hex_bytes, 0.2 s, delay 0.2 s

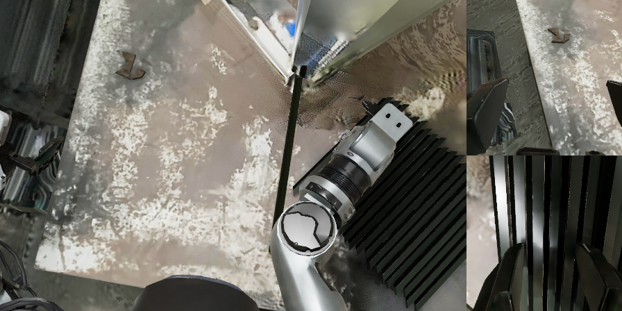R 200 910 224, 18 97 17, 70 -1 -72, 39. L -281 772 236, 37 59 72, 90 -3 -44, 82. Camera 934, 0 97 25, 100 0 0

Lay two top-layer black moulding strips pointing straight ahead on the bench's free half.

8118027D78038087FAFFF800800800800800800000
